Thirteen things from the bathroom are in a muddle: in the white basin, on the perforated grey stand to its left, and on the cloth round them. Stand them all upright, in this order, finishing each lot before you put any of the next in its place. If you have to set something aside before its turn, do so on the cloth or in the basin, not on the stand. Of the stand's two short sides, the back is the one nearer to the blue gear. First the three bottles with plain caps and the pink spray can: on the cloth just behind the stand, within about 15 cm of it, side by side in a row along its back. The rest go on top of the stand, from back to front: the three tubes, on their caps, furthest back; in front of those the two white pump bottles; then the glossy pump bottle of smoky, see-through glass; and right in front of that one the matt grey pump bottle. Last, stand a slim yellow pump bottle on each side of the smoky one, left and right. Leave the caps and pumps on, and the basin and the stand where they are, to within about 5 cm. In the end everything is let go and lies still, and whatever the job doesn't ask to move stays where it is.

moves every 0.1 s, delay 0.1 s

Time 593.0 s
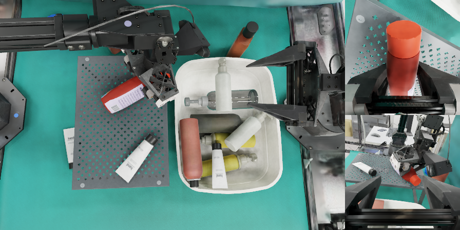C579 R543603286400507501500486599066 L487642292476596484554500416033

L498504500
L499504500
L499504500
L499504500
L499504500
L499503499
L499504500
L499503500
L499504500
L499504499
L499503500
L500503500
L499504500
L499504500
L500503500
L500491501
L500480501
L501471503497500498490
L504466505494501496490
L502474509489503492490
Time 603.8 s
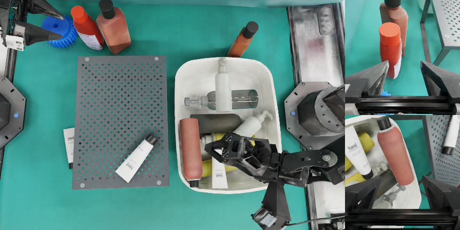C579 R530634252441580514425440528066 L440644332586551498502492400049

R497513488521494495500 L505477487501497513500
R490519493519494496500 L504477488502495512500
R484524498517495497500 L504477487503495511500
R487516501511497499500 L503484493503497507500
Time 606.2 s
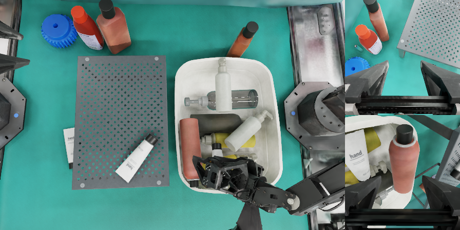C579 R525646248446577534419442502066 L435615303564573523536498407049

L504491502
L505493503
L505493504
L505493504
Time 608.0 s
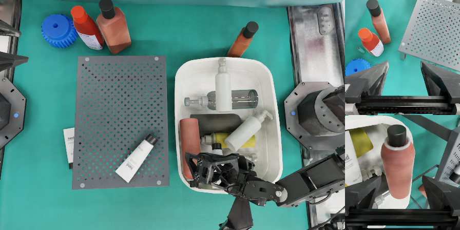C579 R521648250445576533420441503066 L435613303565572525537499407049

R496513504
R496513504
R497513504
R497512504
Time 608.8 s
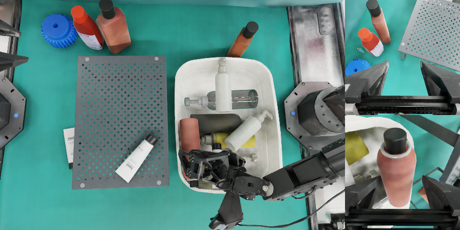C579 R517652252445576533420441502066 L435613303565572525537499407049

R501507501
R502506501
R501506502500501499460
R501504501500501499460
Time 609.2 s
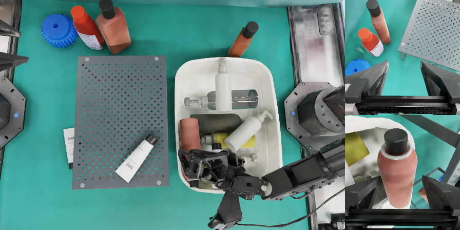C579 R517653252445577533419441503060 L435613303565572525537499407049

R501503502500501499460
R501503501500500499460
R501502502500500500460
R501502501500500500460
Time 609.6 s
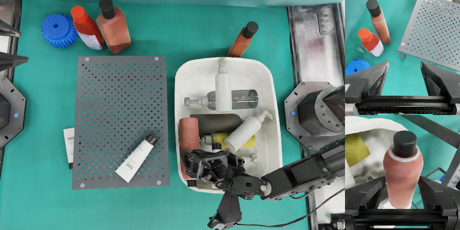C579 R517653252445577533419441503050 L435613303565572525537499407049

R502503501
R501502501
R501503501
R501502501
R502502501
R501502501
R501502501
R502503500
R501502501
R502502501
R501502501
R501502501
R501502501
R501502500
R502491501502500499490
R502480502
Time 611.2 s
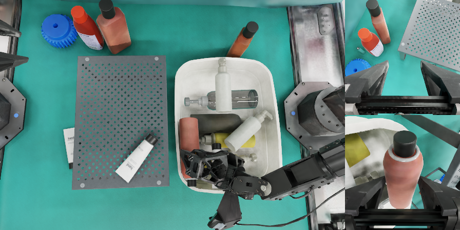C579 R517654252445577533419441502050 L435613303565572525537499407049

R499465504500501501490
R495451504495503505490
R490446512490507510490
R488447520486510513490
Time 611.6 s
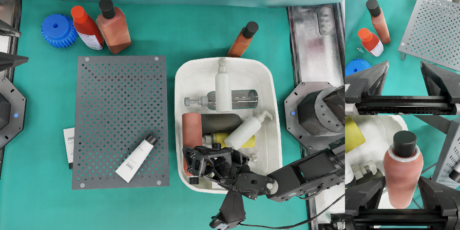C579 R518646255446577535419442504050 L435613303565572525537499407049

R486451525485511515490
R485455527484511516490
R483459529485511516490
R483463530486511516490
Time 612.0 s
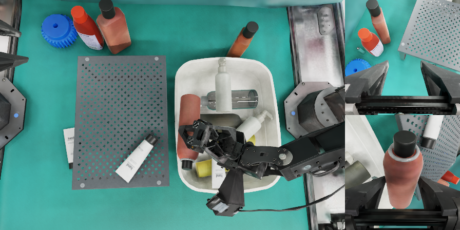C579 R514632265440574531431433525050 L435613303565572525537499407049

R482467532487511516490
R481469532488510516490
R485474524492506513490
R485476524493506513490
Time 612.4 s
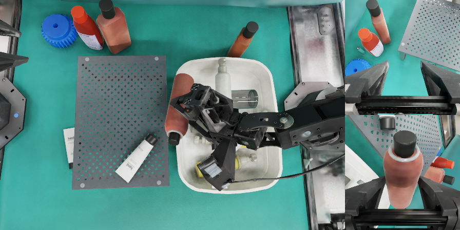C579 R508624277432568529447428544050 L435613303565572525537499407049

R483475526492507514490
R485477524492506512490
R484477528492507513490
R481476529490507514490
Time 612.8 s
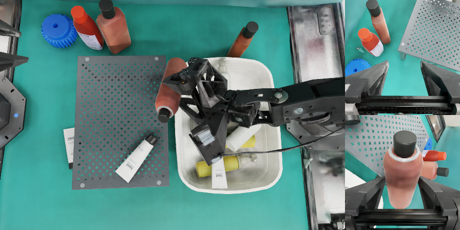C579 R504620287427562530460426554050 L435613303565572525537499407049

R482477526492506513490
R481480529491506512490
R481483531490507513490
R483484527491506511490
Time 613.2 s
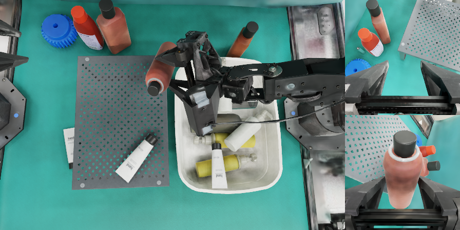C579 R499616298422555530475429566050 L435613303565572525537499407049

R484486530491505511490
R484488532489505511490
R485489529490504510490
R488493532490504510490
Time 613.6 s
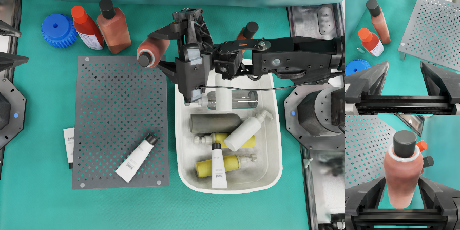C579 R495616309419551530487435575050 L435613303565572525537499407049

R488497532488504510490
R489499532489503509490
R491501533487502508490
R492504533486501508490
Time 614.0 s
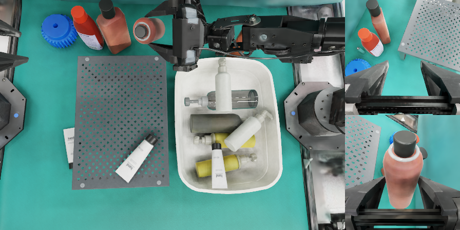C579 R493619322417548528497446584050 L435613303565572525537499407049

R494506530487501506490
R495509529486499505490
R494513527484498505490
R495508520488498505490
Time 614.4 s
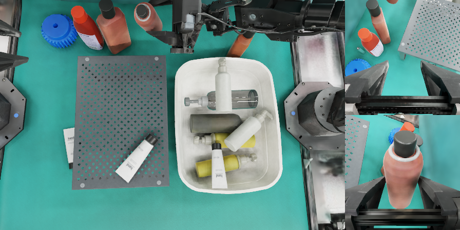C579 R493626333415549519500464593050 L435613303565572525537499407049

R492508517487497505490
R488510514484496506490
R482514511481494506490
R482514511483494506490
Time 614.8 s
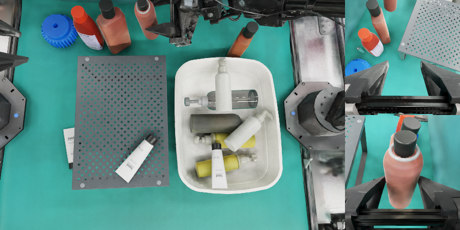C579 R491636339413549506498483599051 L435613303565572525537499407049

R485506507489495506490
R487503503493497506490
R489500502496498505490
R490500501498498505490
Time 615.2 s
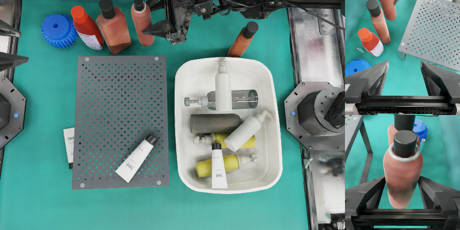C579 R488644341412547494493499600051 L435613303565572525537499407049

R491497502499499505490
R492495502499500505490
R493494503500500504490
R493493503500500504490
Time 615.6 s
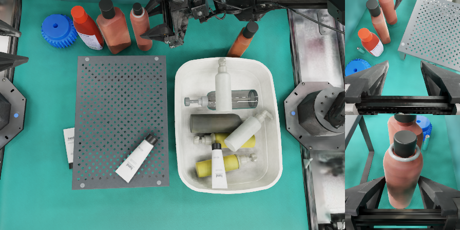C579 R487649341412546492492502600051 L435613303565572525537499407049

R493493504500500505490
R492492503500499505490
R493490503500500504490
R494487503501500504490
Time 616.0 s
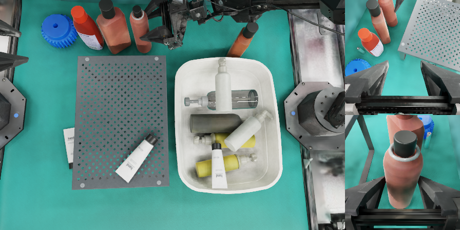C579 R486652341412546490491504599051 L435613303565572525537499407049

R494485502502500504490
R494485503502500504490
R494485503501500504490
R495485502501500504490
R496488502501501503490
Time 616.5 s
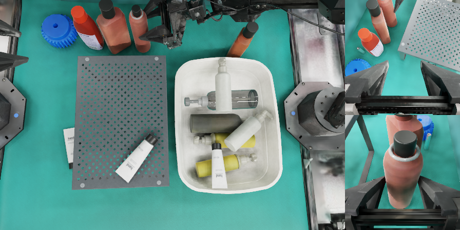C579 R485651341411545490490504599051 L435613303565572525537499407049

R498490501
R498491501
R498492500
R499493501
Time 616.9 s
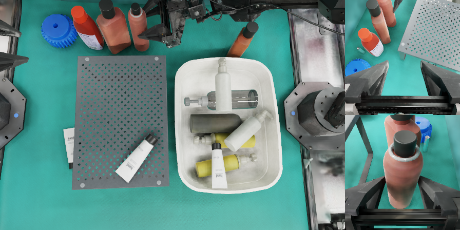C579 R485650342411544490491504600051 L435613303565572525537499407049

R499494499
R500496499
R500497499
hold
